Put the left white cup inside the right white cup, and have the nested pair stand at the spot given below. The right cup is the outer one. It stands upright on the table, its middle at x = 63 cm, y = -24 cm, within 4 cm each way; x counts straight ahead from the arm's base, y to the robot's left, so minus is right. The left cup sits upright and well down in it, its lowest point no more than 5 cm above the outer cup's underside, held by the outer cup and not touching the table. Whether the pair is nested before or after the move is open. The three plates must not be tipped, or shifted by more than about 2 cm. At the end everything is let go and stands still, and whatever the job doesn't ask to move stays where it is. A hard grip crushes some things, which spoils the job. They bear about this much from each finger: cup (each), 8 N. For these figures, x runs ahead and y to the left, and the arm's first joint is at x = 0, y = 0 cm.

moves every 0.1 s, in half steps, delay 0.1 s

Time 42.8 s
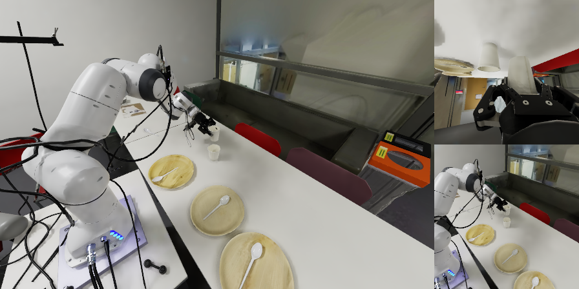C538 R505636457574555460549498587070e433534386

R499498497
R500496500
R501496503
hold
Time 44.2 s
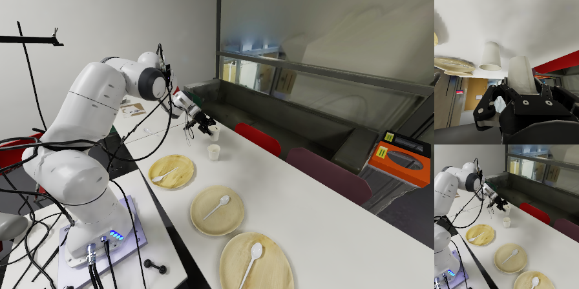C538 R505635457572556459549500587070e434533385

R492444411498510499500
R489462398496510498500
R487478398496508498500
R487490417499506497500
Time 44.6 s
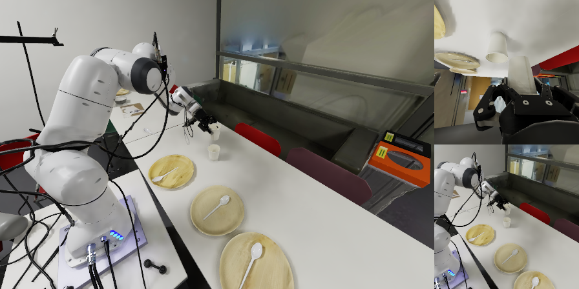C538 R506628448569557456553501585070e433525380

R488494431502506496500
R488496444503506497500
R489498451505506498500
R491498456505504498500
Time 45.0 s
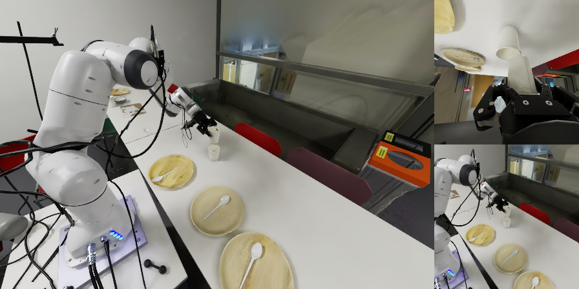C538 R505627440568556453555503583070e433521377

R493498462505504498500
R493498466506504496500
R494500469506504496500
R496500470506504496500
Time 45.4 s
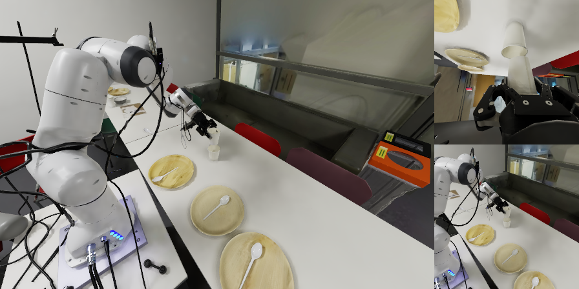C538 R504627435567555451557503582070e432519375

R495500472505502498500
R497500479507502499500
R497500483507502499500
R497498488508502497500
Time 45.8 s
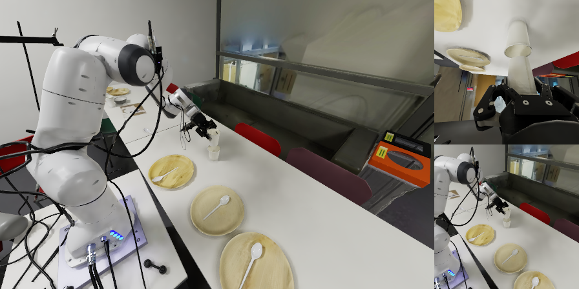C538 R504627432567555450558503581070e432518374

R498498490506502496500
R498500490506500496500
R498500490505500498500
R500500491
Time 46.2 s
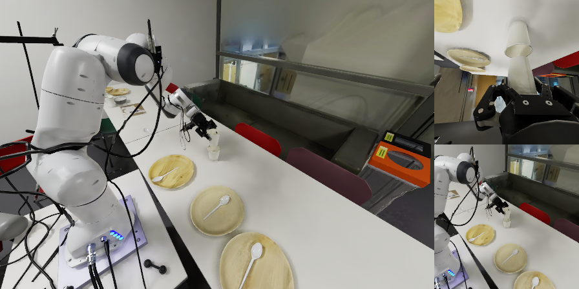C538 R504627432567556451558502581070e432517373

R501498494
R501496498
hold
hold
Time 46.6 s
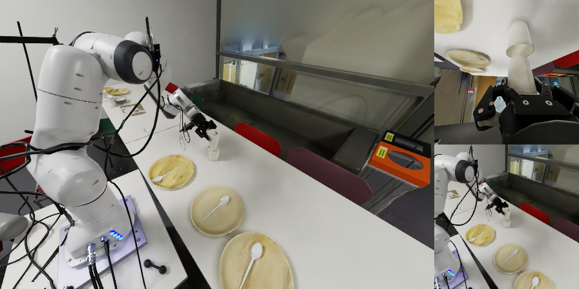C538 R504627431567556451558501581070e432516372

hold
hold
hold
hold
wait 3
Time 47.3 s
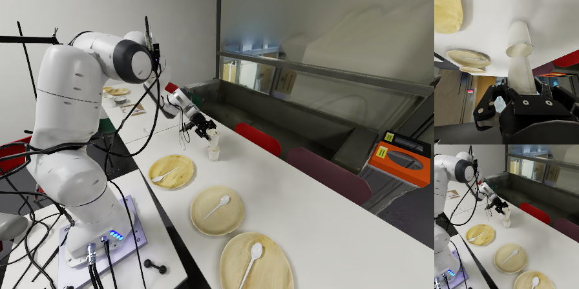C538 R503626431567556452558500581070e431516372

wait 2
R508508497
R513516495
R513524495
R512532497
R509536500
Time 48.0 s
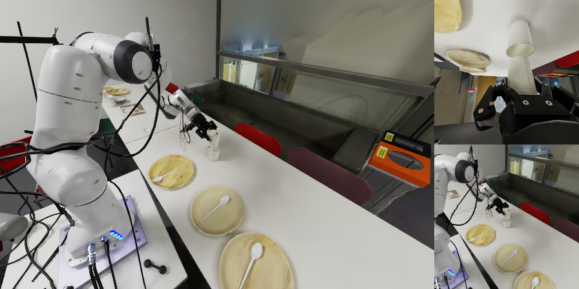C538 R504628430567556451559501581070e432516372

R505536502
R505536504
R506538507
R506540507
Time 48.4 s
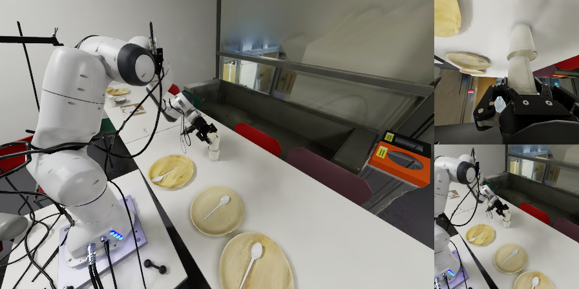C538 R504632429566557451559501581070e433518374

R507540510
R507536510
R506532511
R508528512
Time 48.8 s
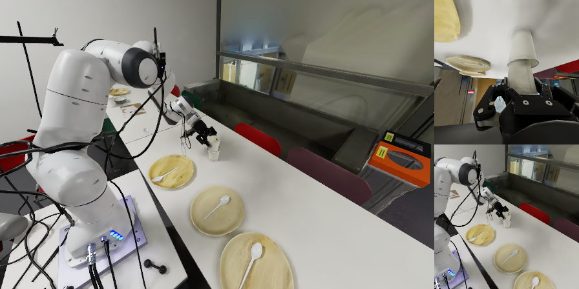C538 R504638428566557451559502581070e434520375

R508524512
R508524512
R508524512
R508522512
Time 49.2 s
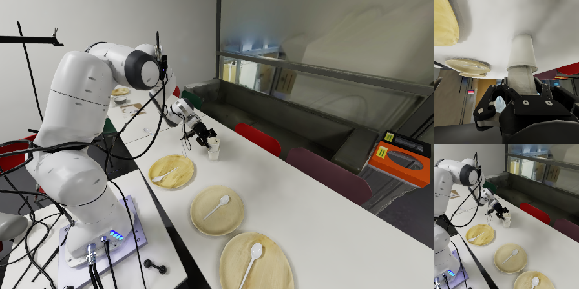C538 R504640428566557451559502581070e434522377

R508518512
R508512512
R508508512
R508506512
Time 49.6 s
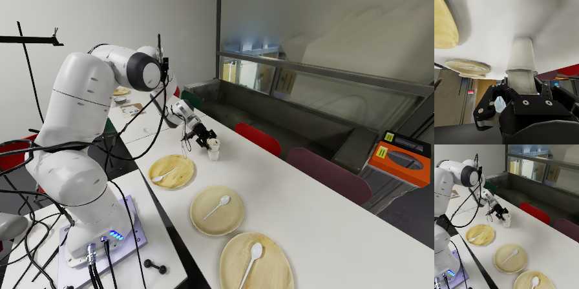C538 R504643429566556451559502581070e435523378

R508504512
R507504510
R504504506
R503504503
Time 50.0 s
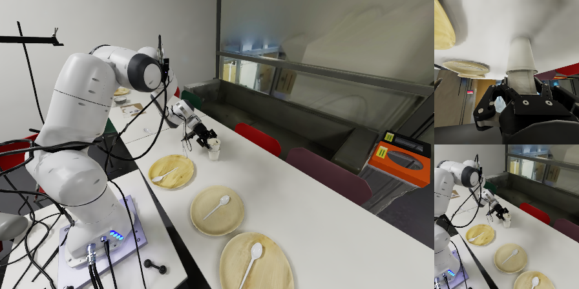C538 R505643430567556451558501581070e435524378

hold
hold
hold
hold
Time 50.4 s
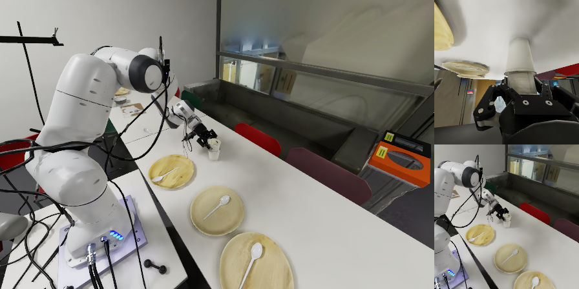C538 R505643430567556452558500581070e435524378

hold
R499498497500500500518
R499498497500500500518
R499498497500500500515
R499498497500500500506
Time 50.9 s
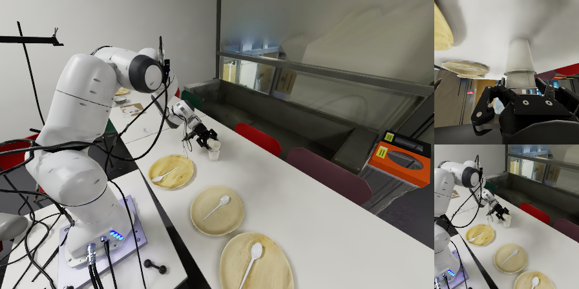C538 R505643430567556452558500581085e435524378

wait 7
R483498508
R469498519
R451502530
R438506540
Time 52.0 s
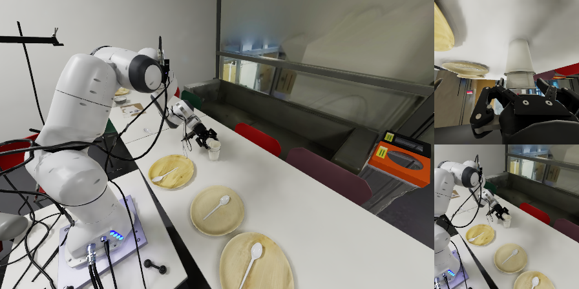C538 R504643432568556452557500582088e434524379

R447528531
R460550519497506501500
R482570505496508500500
R498582495496510500500
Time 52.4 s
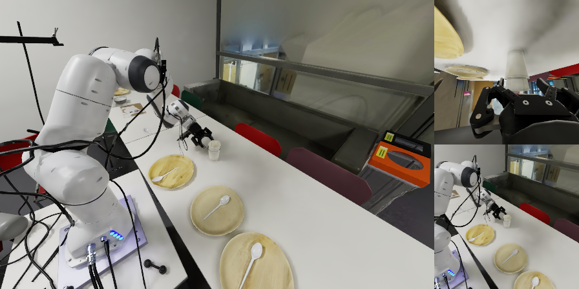C538 R496646436569557455555499583088e432526381

R504564495496508500500
R519550491497506501500
R526534492
R530526492
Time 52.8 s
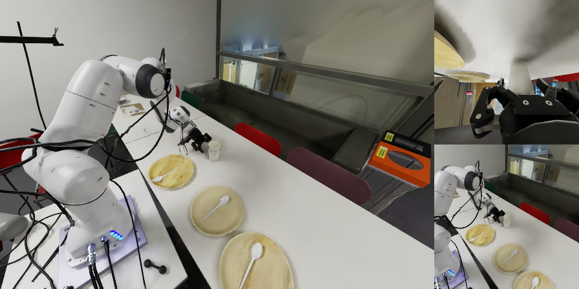C538 R497655434568556452557500582088e434531384

R527524495
R525522494
R522520495
R522518495e504512506
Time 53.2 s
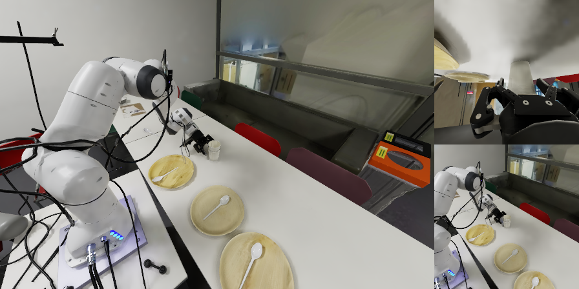C538 R500657432568555452558500582088e435532384

R520518494e502512505
R521516492
R515516491
R507514494
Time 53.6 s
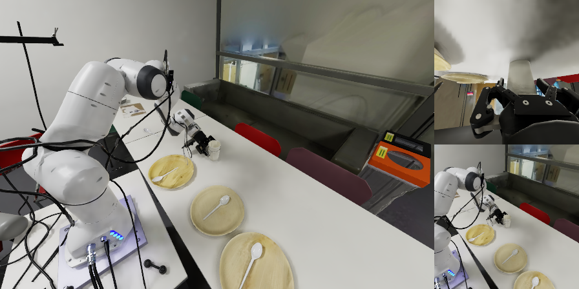C538 R504657431568556452558499581088e435532384

R501512498
R499512502
R499510502
R499510502
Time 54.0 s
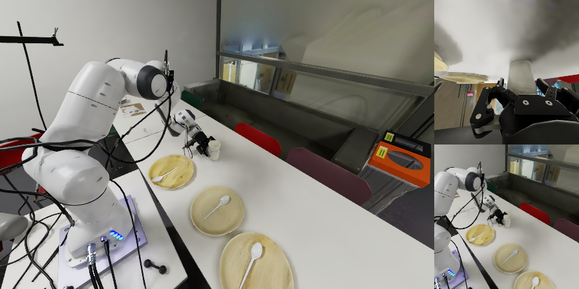C538 R504658430567556452558499581088e436533384

R499506502
hold
hold
hold
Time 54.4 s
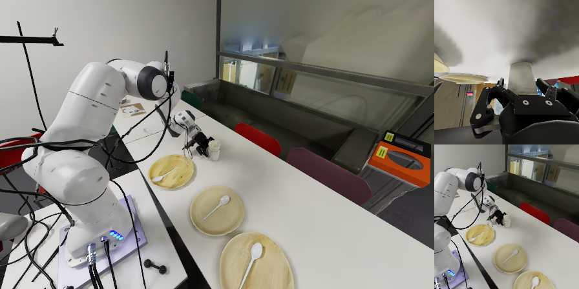C538 R504659430567556452558500581088e436533385

hold
hold
hold
hold
hold
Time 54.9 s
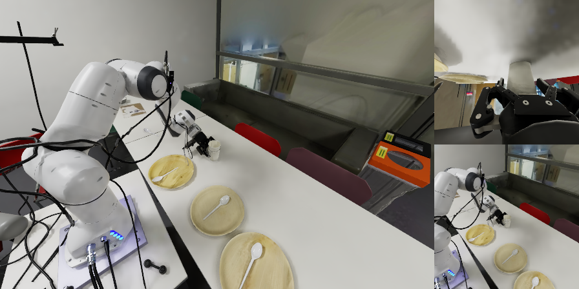C538 R504659430568556452558500582088e436533385

hold
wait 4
R499500497500502500484
R499500497500502500484
R501500498500502500487
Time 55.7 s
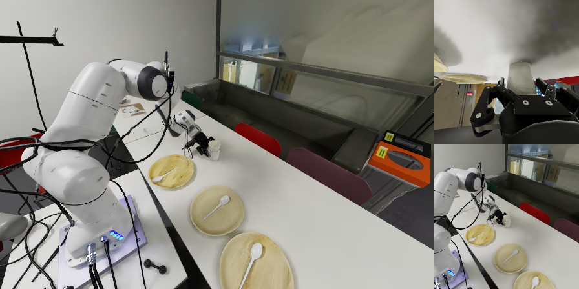C538 R504659430567556452558500582085e436533385

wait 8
R501492498
R503484497
R504478495
R505472494
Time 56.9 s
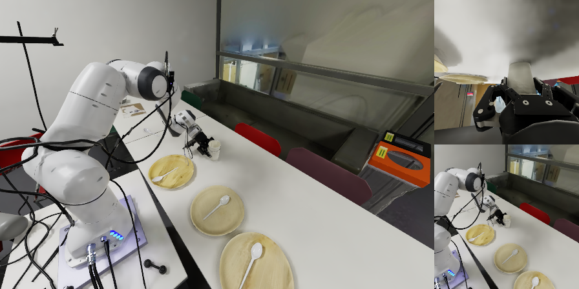C538 R505659430567556452558500581072e436533385

R504466491
R502462490
R500452491
R499446488
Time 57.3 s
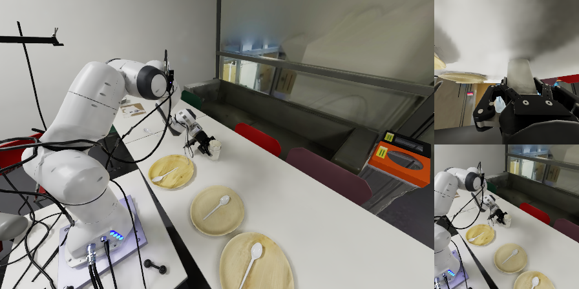C538 R506657431567556452559500581072e435532384

R497424488
R494404484
R506390468
R517384453
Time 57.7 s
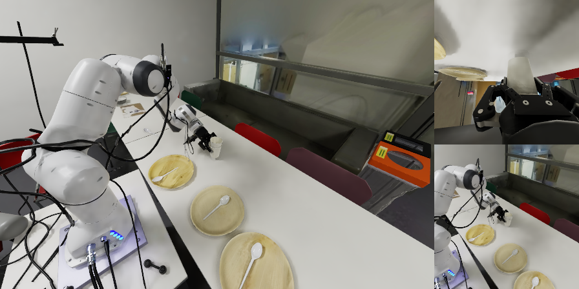C538 R507649432567556451559500581072e434528382

R513414453
R506444457
R495474467
R488490477
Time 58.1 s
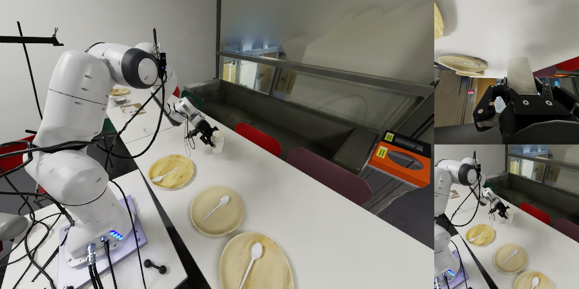C538 R510637428567556451559500581072e433521377

R488496483
R489494486
R491492491
R494490495
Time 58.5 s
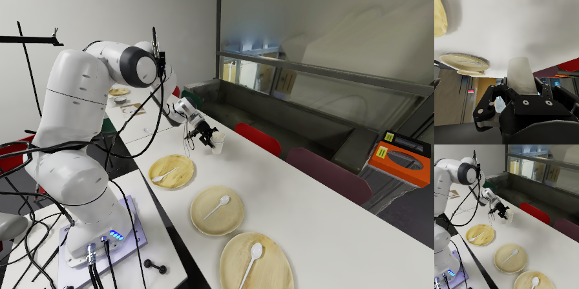C538 R509637426567556450559501581072e433520376

R499492497
hold
R504502502
R503506503
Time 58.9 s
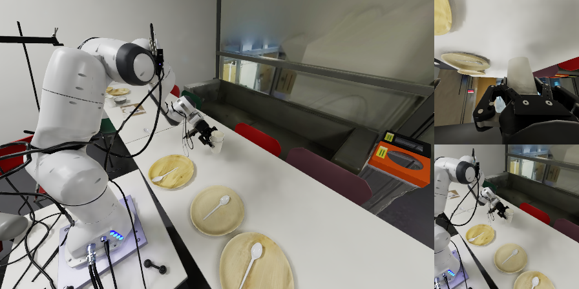C538 R508635425567556451559501581072e432518374

R502508505
R502506505
R502504505
R503504503
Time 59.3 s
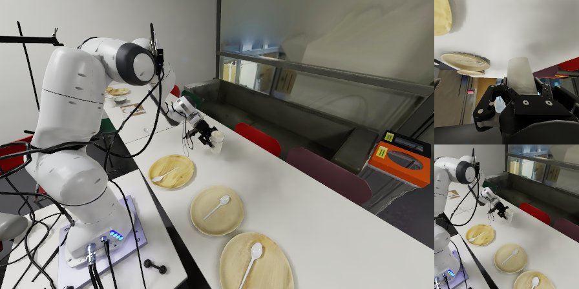C538 R508636426567557451559501581072e433518374

R503504503
R503504503
R503504503
R520504485
R536502468499504497500
R556502449
R569500435500508500500
R556500444
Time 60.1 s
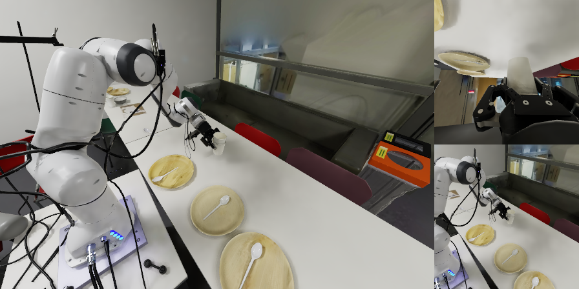C538 R513636422566556450560500580072e434518373

R555496442500506500500
R555494442498504499500
R556492440498504499500
R561490433498504499500
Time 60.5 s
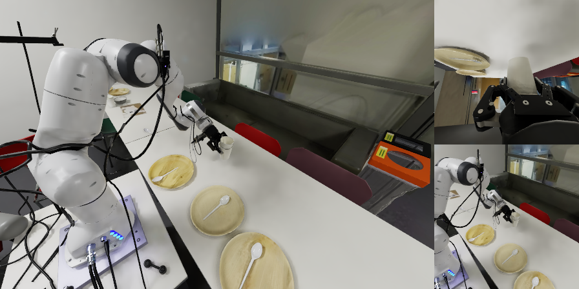C538 R522637413564556447564500577072e438518371

R565490430499504502500
R566488427499504502500
R547488445
R547486445497502503500
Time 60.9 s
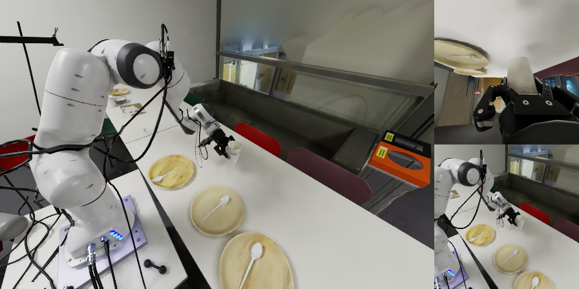C538 R532638403562556445567499574072e441518368

R550486444497502503500
R558486436497502503500
R547486451
R551488446497502503500
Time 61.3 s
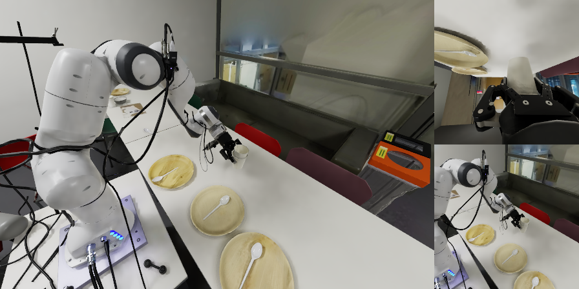C538 R540638395560556443569499572072e444518366

R553488445
R563488439497502503500
R552488453
R557490451
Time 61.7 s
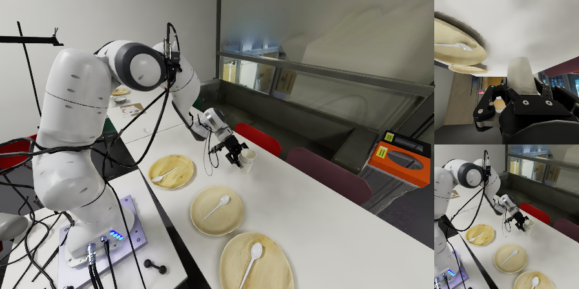C538 R547637386559556441571499570072e447518363

R563492449497500503500
R572492443497502503500
R559494457
R565502455
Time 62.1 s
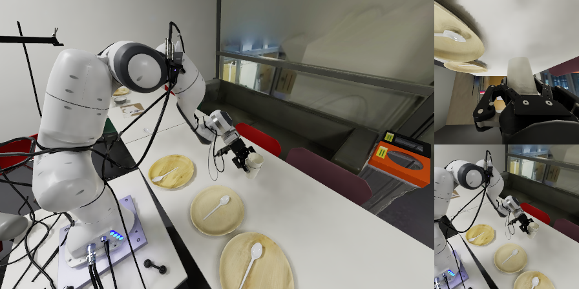C538 R554636378557556440573499568072e450519361

R567510454497500501500
R572516447
R568538452497502503500
R560558459
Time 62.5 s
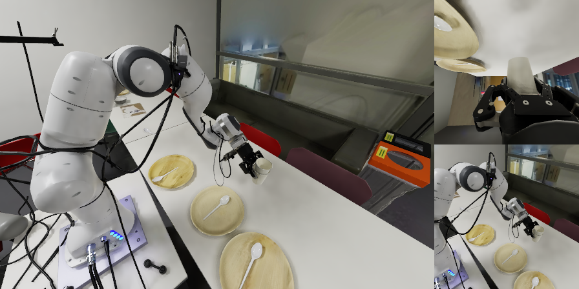C538 R561637371556557439574498567072e453520359

R548564476
R535566490
R526560501
R522550505e517548530
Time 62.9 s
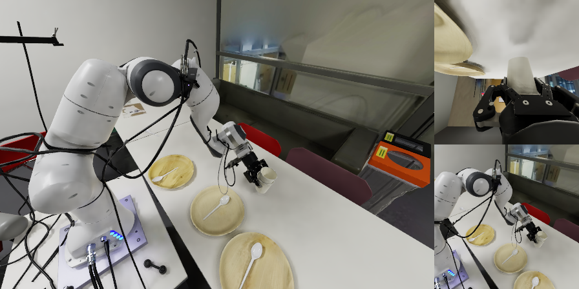C538 R566646365554558438575500566072e459526359

R521538507e513540525
R520520505
R517514506498500495500
R516510507498500495500
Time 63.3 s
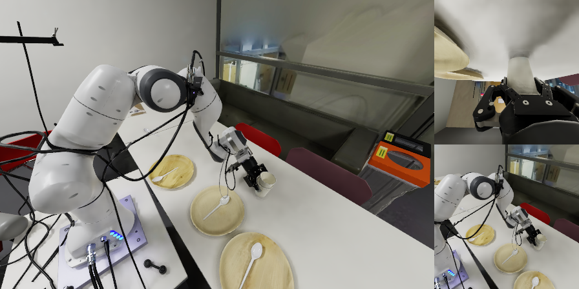C538 R567655364553558439575501566072e461532362

R514510508498500495500
R514512508
R513514506
R513514506
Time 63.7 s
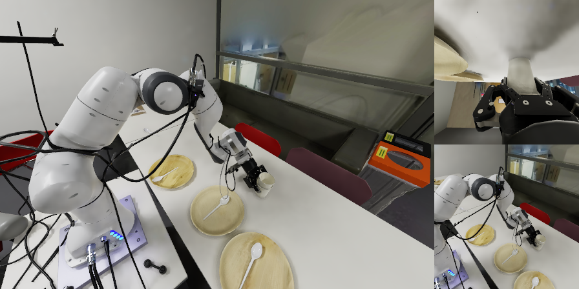C538 R567657365553558438575501566072e462534362

R513510506
R515504507497498497500
R515498507495498496500
R515494507496498494500
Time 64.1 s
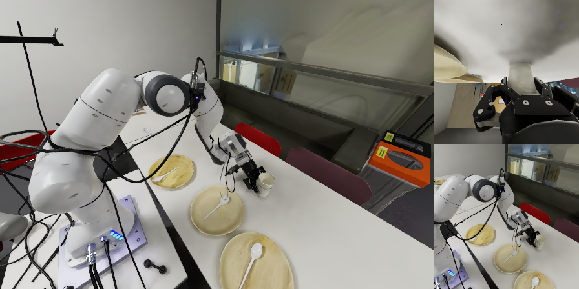C538 R567660365553558438575501566072e463535363

R513492506498498495500
R514490504
R511492505
R507496503
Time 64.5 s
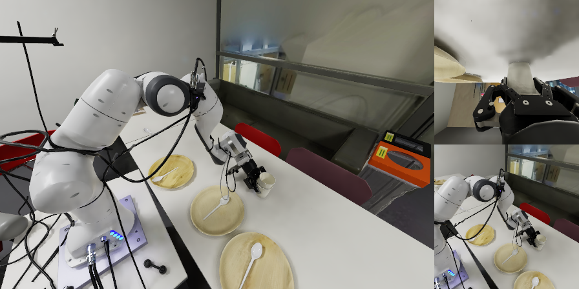C538 R568659365554557438575500566072e463536364

R504500502
hold
hold
hold
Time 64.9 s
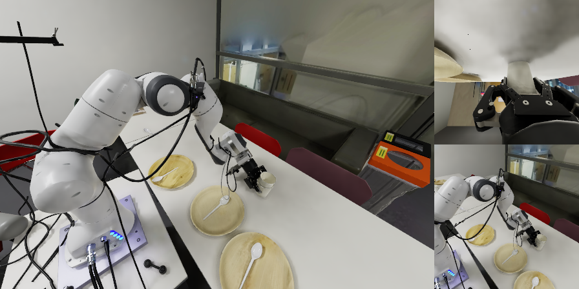C538 R569659365555556438575500566072e462536364

hold
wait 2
R500500500499500502516
R500500500499500502516
R500500500499500502513
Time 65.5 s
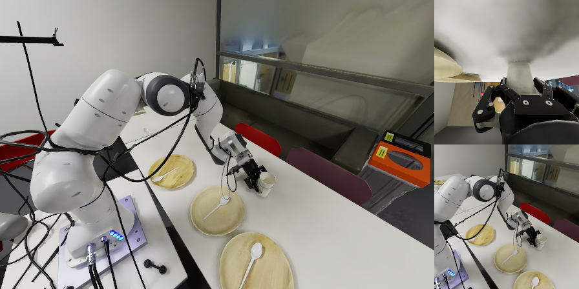C538 R569659365555556438575500566079e463536365

hold
hold
hold
hold
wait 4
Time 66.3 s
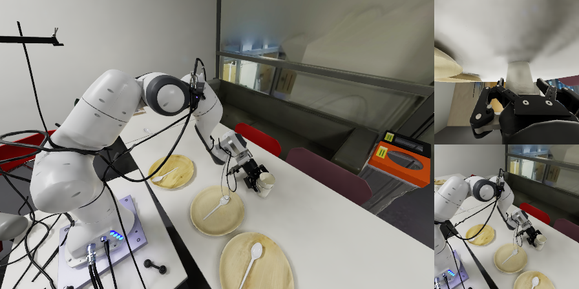C538 R569659365555556438575500567088e463536365

R485496513
R475492526
R456478544
R442464555
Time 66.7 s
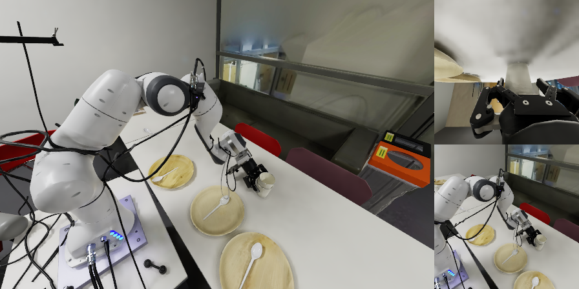C538 R568659368555557439574500568088e462536365

R448460542
R441432543
R433408540
R431388537
